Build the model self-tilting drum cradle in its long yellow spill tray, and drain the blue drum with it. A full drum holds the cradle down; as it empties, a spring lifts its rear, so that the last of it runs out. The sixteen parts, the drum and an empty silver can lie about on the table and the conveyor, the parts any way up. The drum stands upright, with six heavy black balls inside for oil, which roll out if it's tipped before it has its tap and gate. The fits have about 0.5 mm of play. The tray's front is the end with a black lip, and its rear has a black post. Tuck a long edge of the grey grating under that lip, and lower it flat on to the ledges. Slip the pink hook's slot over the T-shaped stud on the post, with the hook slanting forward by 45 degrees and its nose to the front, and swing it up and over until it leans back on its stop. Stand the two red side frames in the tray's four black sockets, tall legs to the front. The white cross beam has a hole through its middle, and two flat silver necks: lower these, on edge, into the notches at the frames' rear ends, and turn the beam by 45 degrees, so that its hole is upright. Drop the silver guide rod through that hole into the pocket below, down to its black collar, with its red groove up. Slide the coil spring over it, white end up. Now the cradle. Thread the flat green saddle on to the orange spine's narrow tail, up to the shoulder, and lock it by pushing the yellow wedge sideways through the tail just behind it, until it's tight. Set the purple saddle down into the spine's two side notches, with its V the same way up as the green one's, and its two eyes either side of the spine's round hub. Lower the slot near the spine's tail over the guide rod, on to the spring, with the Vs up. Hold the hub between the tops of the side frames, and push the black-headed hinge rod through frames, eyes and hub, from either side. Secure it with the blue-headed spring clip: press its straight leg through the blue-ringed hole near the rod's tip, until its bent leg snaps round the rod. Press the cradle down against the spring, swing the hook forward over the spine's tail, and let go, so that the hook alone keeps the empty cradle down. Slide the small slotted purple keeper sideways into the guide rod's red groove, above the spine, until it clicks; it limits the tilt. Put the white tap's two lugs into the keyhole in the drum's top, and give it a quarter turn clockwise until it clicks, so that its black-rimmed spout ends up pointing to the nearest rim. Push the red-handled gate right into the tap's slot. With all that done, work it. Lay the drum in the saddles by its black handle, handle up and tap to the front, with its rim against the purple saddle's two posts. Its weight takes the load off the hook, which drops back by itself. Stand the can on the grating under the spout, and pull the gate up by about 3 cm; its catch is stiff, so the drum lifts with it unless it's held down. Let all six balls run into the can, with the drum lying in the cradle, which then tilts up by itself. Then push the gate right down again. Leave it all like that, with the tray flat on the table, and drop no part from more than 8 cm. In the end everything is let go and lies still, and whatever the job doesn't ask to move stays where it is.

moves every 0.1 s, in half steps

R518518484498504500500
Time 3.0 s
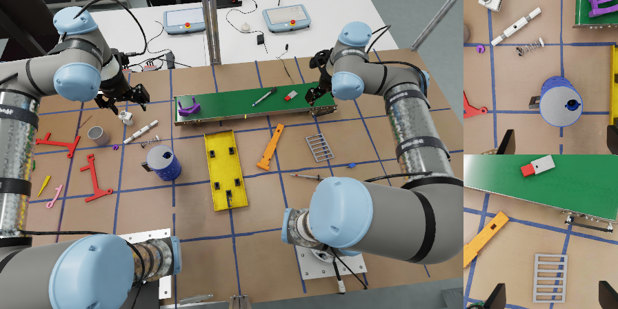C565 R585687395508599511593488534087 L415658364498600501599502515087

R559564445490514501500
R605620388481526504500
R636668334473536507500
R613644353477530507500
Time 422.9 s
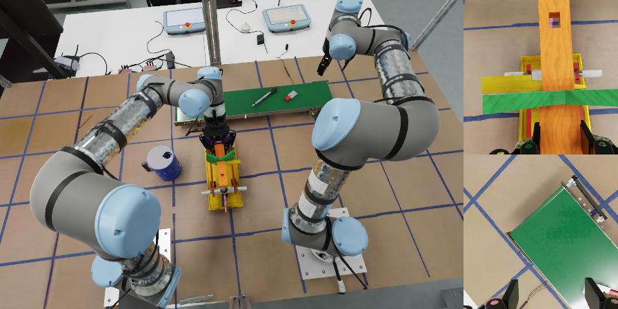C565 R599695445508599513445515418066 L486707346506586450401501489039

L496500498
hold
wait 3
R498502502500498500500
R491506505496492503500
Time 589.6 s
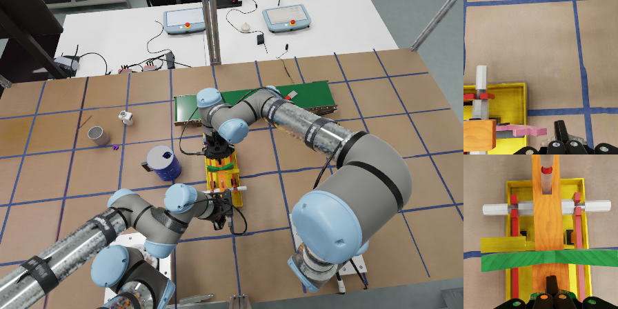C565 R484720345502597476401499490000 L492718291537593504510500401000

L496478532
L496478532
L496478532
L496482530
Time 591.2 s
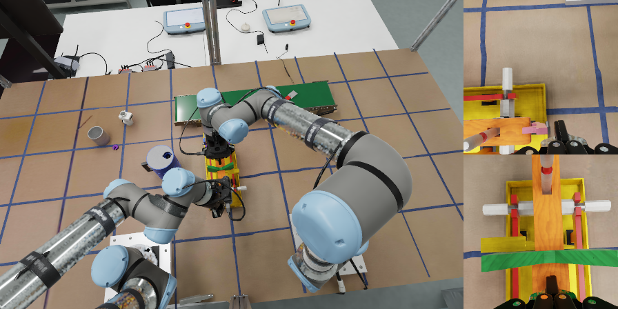C565 R484720345502597476401499490000 L491713301537593504510500401000

L499498508
L499498508
L499498508
L499498508
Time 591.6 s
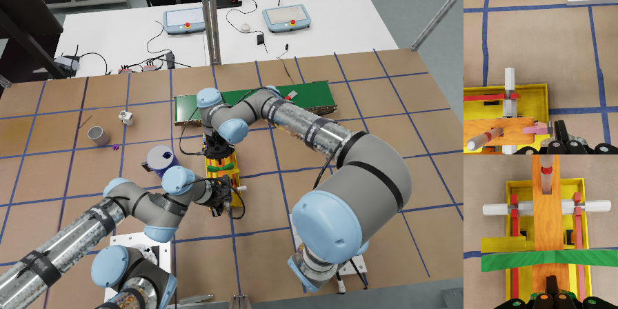C565 R484720345502597476401499490000 L491713302537593504510500401000

L499498508
L497498508
L497500506
hold
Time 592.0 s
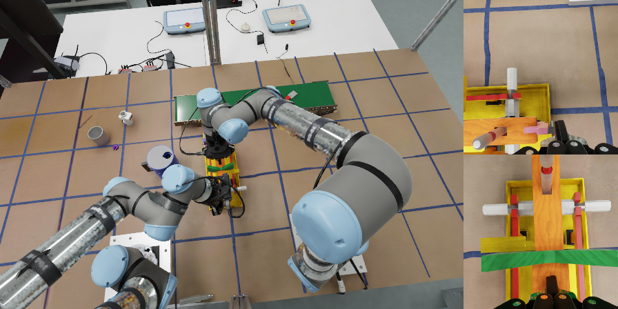C565 R484720345502597476401499490000 L490713302537593504510500401000

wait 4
R500498500
hold
R500494500
R500492500
R500482502
R499470506
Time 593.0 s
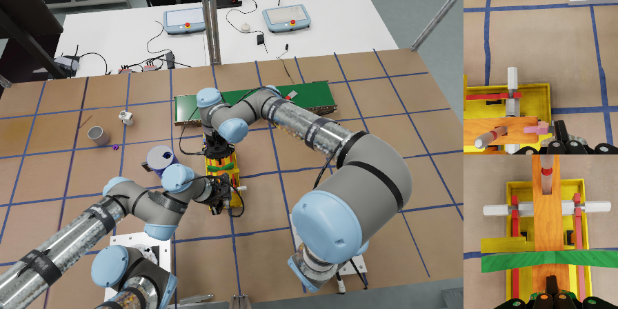C565 R484720345502597475401500490000 L490713303537593504510500401000

R499462510
R499456512
R499464510
R499462512 L499490494
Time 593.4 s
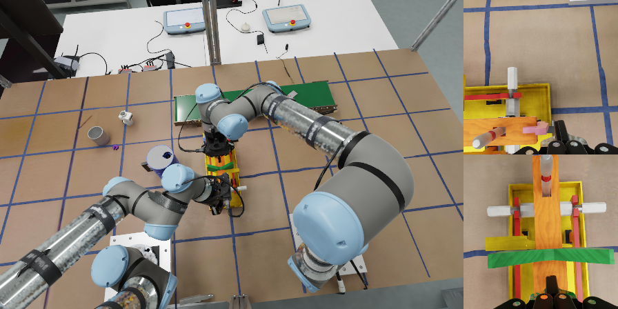C565 R484716346502597475401500489000 L490713303537593504510500401000

R499458512 L498482488
R498454514 L494474481
R498450514 L495468477
R498448514 L493466475
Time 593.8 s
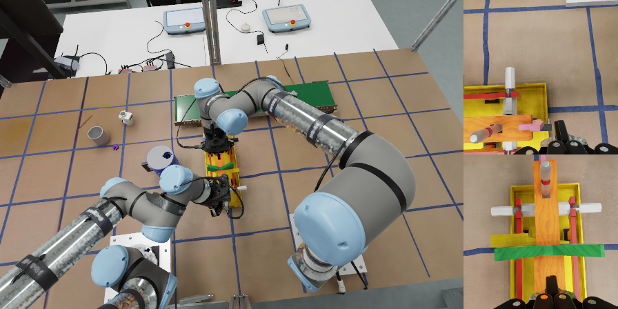C565 R484711347502597475401500489000 L490710301537593504511500401000

R498448514 L493464475
R500446514 L493464475
R500454512 L493470479
R501466510 L496478485
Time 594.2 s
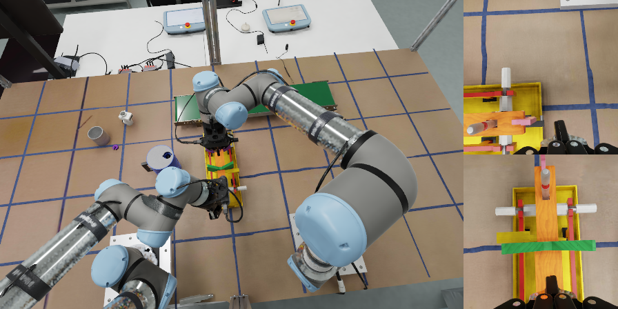C565 R484706349502597475401500489000 L489706298537593504511500401000

R499478508 L497486492
R499486506 L499492496
R500490504 L498496498
R500492502
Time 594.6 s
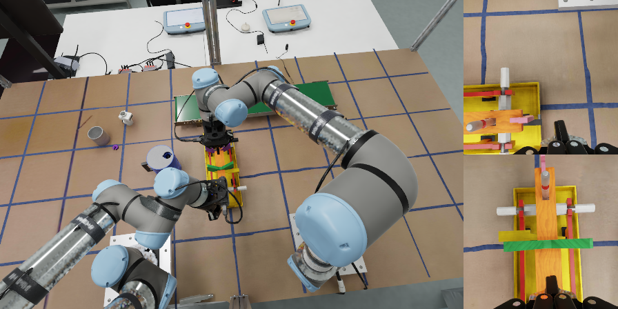C565 R484704349502597475401500489000 L489705297537593504511500401000

R502494502
R502496502
R500496502
hold
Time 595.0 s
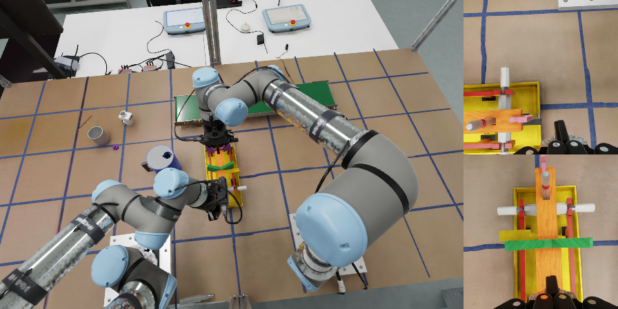C565 R484703349502597475401499489000 L489705297537593504511500401000

hold
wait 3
R518494520500506500500
R560476572500520500500
R618452634500540500500
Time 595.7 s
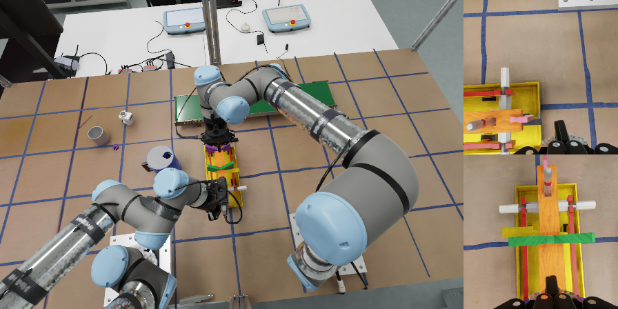C565 R486702353501597476400499492000 L489705297537593504510500401000

R677430679500556500500
R654438652500548500500
R671436648500550500500
R647446615500542500500
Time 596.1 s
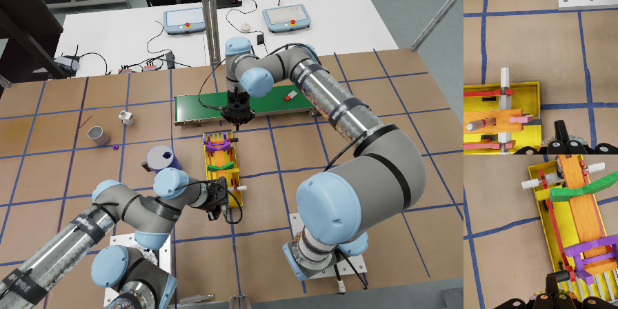C565 R505695372496597476401499513000 L489705297537593504510500401000

R609460582500530500500
R572474551500520500500
R539486527500512500500
R519494512500506500500
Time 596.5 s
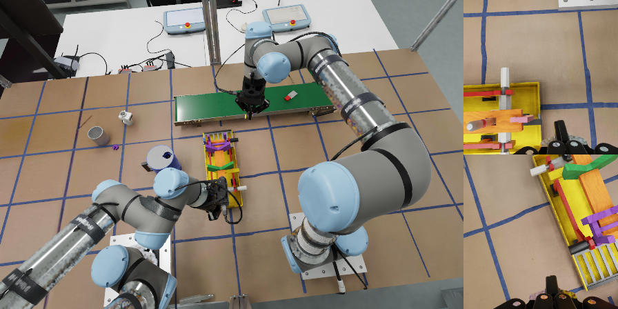C565 R516691380494597476403500523000 L489705297537593504510500401000

R509498505
R504498502
hold
hold
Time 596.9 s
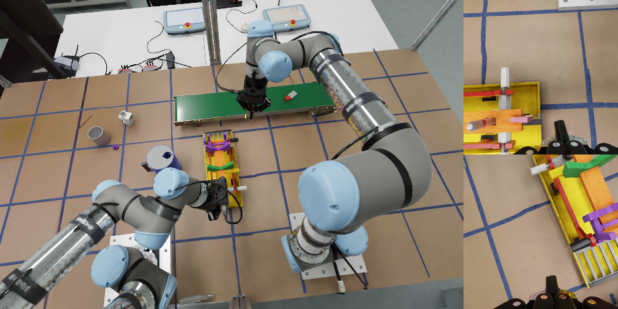C565 R516690380494597477403500524000 L489705297537593504511500401000

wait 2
L494500519500494502500
L469498571501478506500
L430498644500456512500
L374496722500430518500
L385496695500440516500
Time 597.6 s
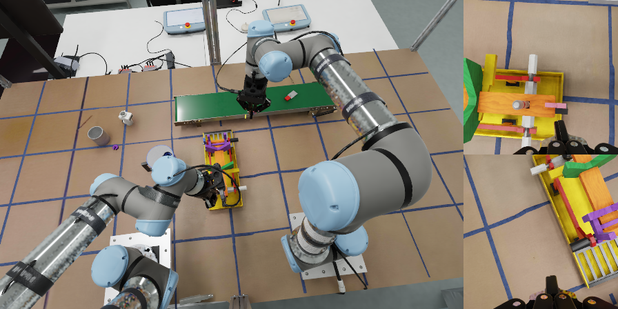C565 R516690380494597477403500524000 L482705311532594509526501403000

L332498733498424520500
L366500673498442516500
L310502702498428520500
L348502652498444514500
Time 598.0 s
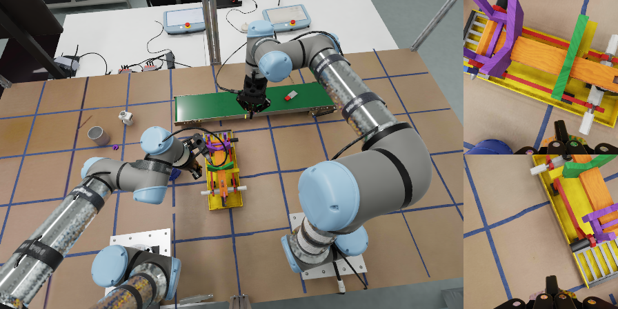C565 R516690380494597477403500524000 L464705335521596516551503414000

L295504672496430518500
L339502627496448514500
L298504634496438516500
L289506623496438516500
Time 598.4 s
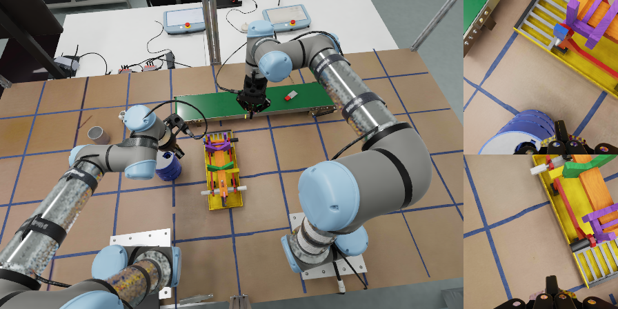C565 R516690380494597477403500524000 L442705353511598518571505430000

L308506601496446514500
L356504571497460510500
L408504543497476506500
L451502522500486504500
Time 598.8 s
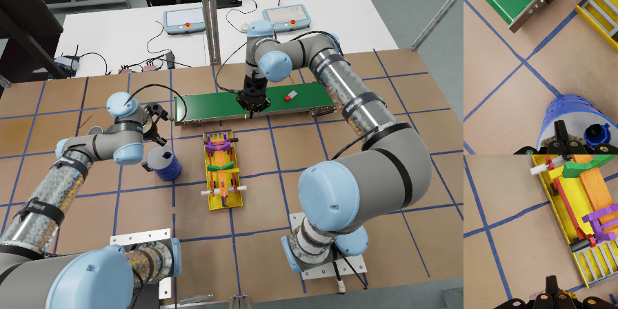C565 R516690380494597477403500524000 L423706363503598518582508444000

L474500511500494502500
L489500507
L493498505
L498498504
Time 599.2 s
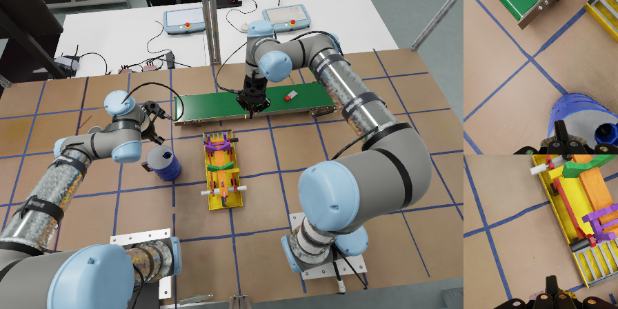C565 R516690380494597477403499524000 L421706364502598518583508445000

hold
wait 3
L468508510498492502500
L385524534497474506500
L272548552495450511500
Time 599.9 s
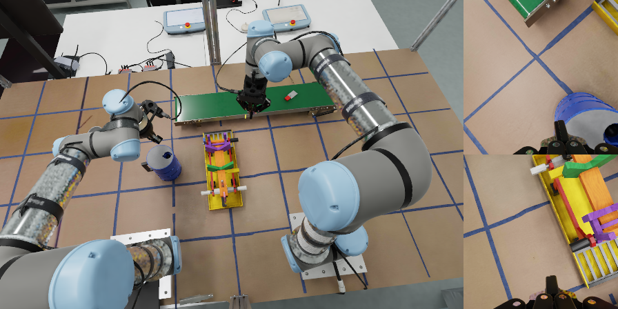C565 R516690380494597477403499524000 L416707366500598517585509449000

L287544546495454511500
L213560537492440515500
L280546521493454511500
L245554505491448511500
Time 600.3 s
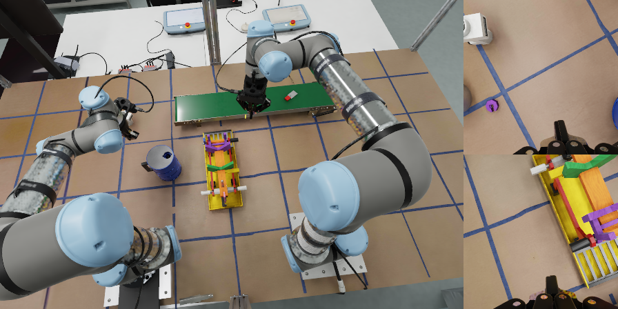C565 R516690380494597477403499524000 L386713371491599514594513468000

L275550492493454509500
L328538489495466507500
L386526490495478505500
L436514492498488504500
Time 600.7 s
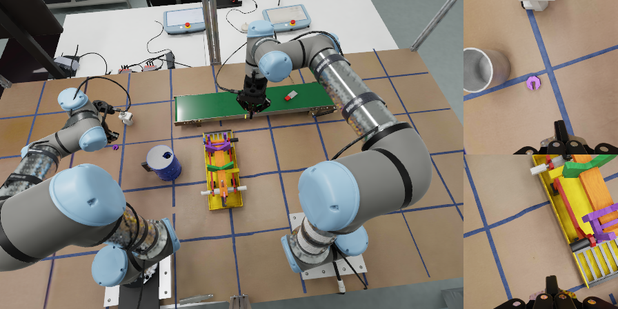C565 R516690380494597477403499524000 L364718370486599510597515482000

L468508496498494502500
L486504496
L494502497
hold
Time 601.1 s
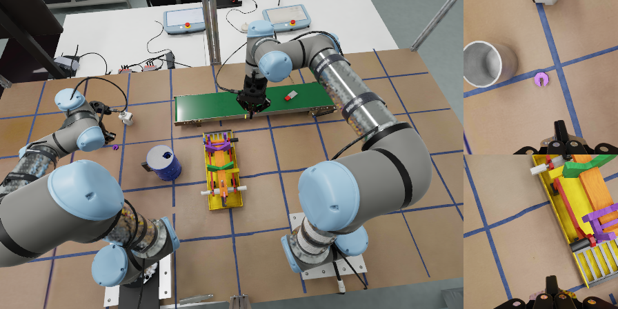C565 R516690380494597477403499524000 L362719370485599509597516484000

hold
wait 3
L500508502502500498500
L493526507511498493500
L484552512520496486500
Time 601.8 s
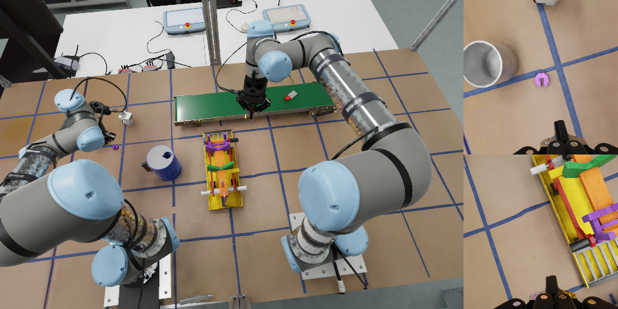C565 R516690380494597477403499524000 L361719370486599510598515485000

L474578515533494478500
L466594514544492473500
L462596513552492472500
L461588507556492475500
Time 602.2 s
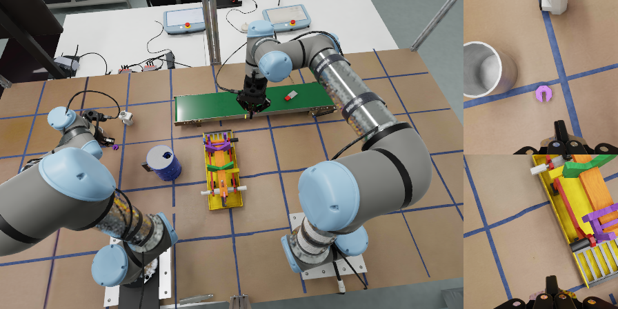C565 R516690380494597477403499524000 L358728372494597523599508489000

L465570504557494479500
L470552498550496484500
L478532495540498489500
L486518496527498493500
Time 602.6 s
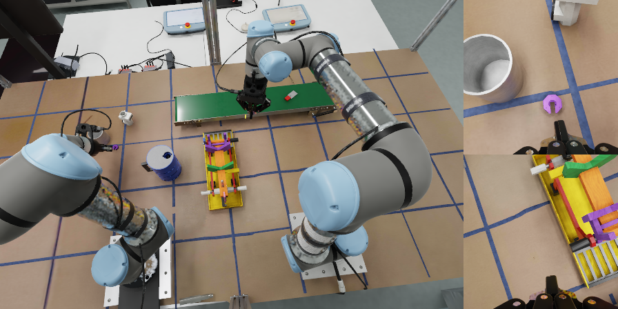C565 R516690380494597477403499524000 L354737372502589545600501493000

L492510497517500496500
L496504498508500497500
hold
hold
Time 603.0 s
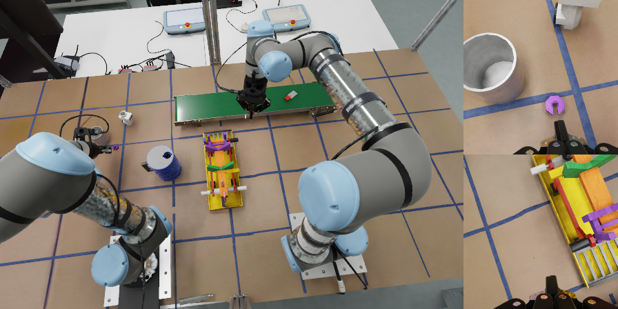C565 R516690380494597477403499524000 L353738372503587550600500493000

hold
hold
hold
hold
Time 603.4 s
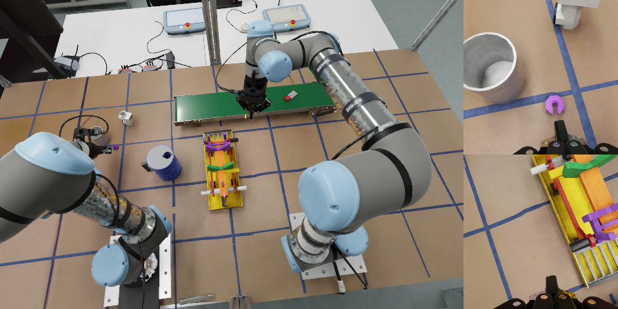C565 R516690380494597477403499524000 L353738372504587550600500493000

L501508506500498500540
L502514512500498500540
L502520518500498502540
L501522522500498502540
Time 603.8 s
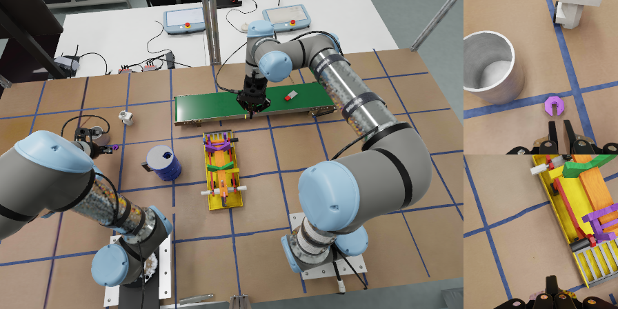C565 R516690380494597477403499524000 L353739373503587550600500494019

L501522524500498502540
L501524524500498500526
L500518520500498500513
L500518518500498500514
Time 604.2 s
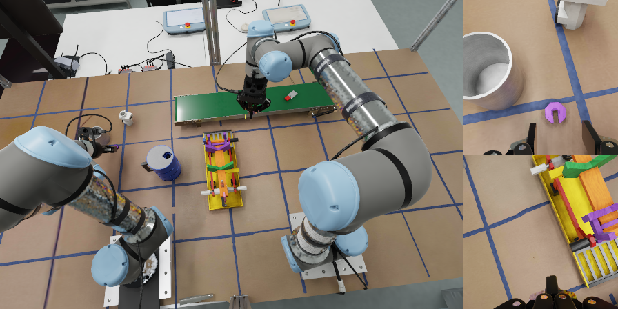C565 R516690380494597477403500524000 L353742375503587550600500494050

L500516518500498500506
L500514516
L500514516
L500514514
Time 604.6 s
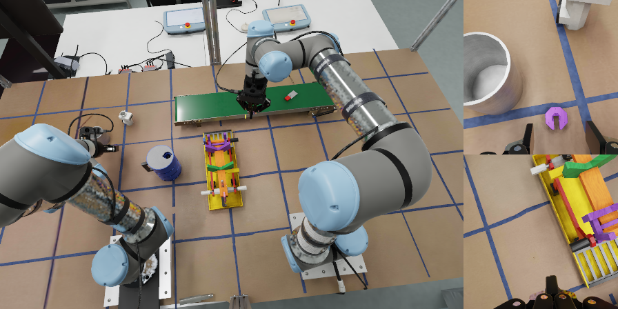C565 R516690380494597477403500524000 L353744377503587550600500495053

L500514514
L500512512
L500512512
L499512510
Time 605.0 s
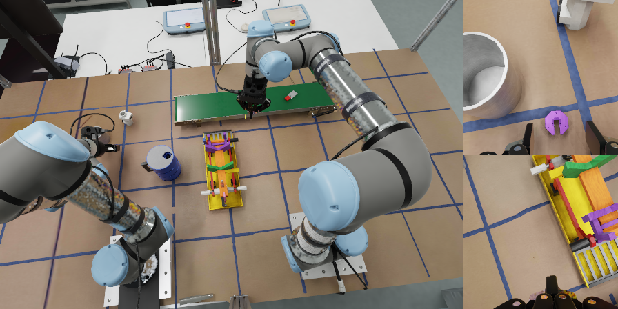C565 R516690380494597477403500524000 L354746378503587550600500495053

L499510510
L499510508
L499508508
L499508508
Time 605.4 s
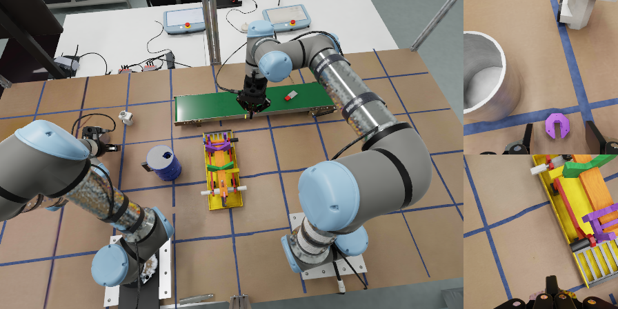C565 R516690380494597477403500524000 L354747379503587550600500495053

L499506506
L499506506
L499506506
L499506506
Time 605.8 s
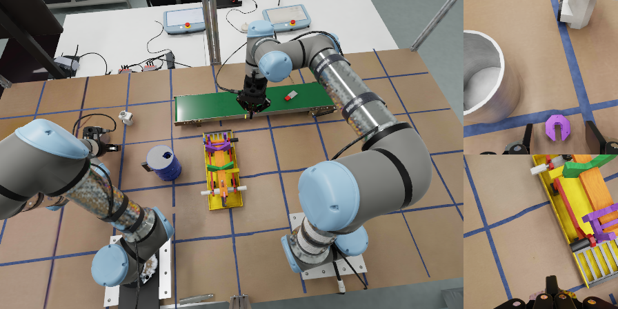C565 R516690380494597477403500524000 L354748380503587550600500495053

L499506506
L499506506
L499504506
L499504506
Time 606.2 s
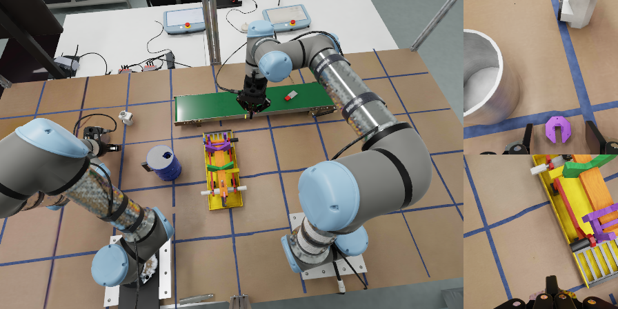C565 R516690380494597477403500524000 L354749380503587550600500495053

L499506506
L499504506
L499504506
L500502504
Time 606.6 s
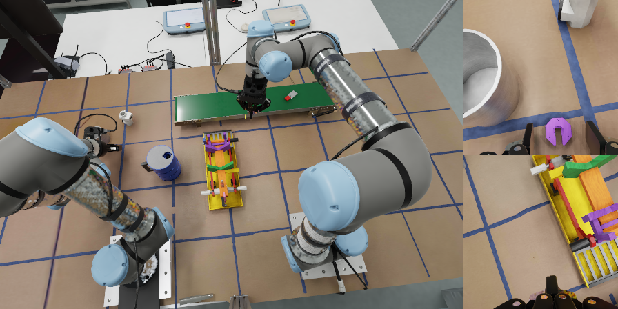C565 R516690380494597477403500524000 L354750381503587550600500495053

L500500504
hold
hold
L500498502500500500460
L500500502500500500460
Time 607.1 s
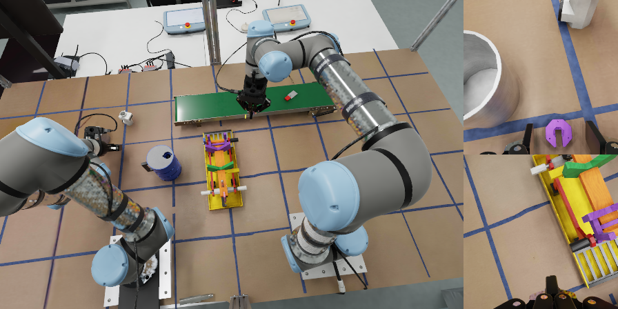C565 R516690380494597477403500524000 L354750381502587550600500495053

L500500502500500500460
hold
L500500500500500500460
L500500498500500500474
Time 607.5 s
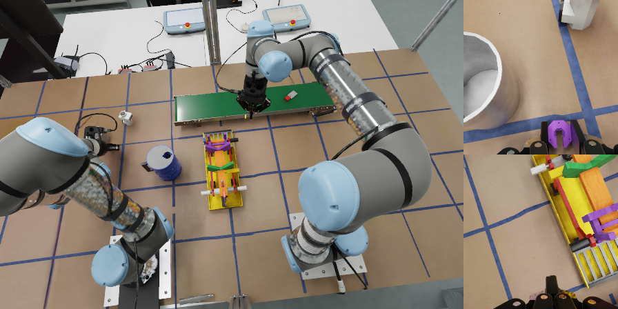C565 R516690380494597477403500524000 L354750381502587550600500495025

L500500498500500500474
L500500498500500500474
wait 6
L500488500
L500476500
L500464500
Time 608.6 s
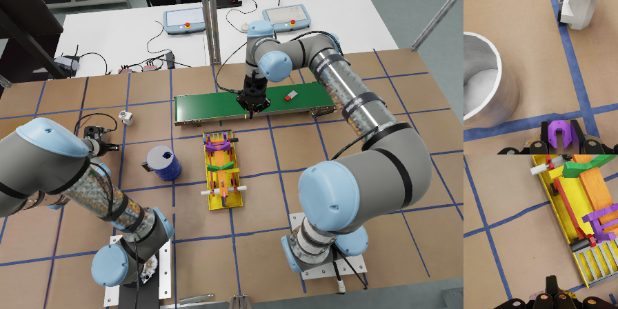C565 R516690380494597477403500524000 L354749381503587550600500495025

L500456500
L500452500
L498458500
L498470502
